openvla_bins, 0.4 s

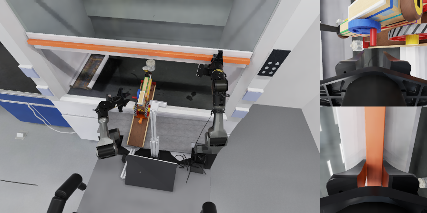R 286 -252 919, 11 -74 67, -2 67 74, 20. L -215 -62 1179, 52 -32 79, -11 90 43, 37. Camera 1108, 1 -58 -82

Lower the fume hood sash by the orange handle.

129 148 156 126 128 129 0 128 128 128 128 128 128 112
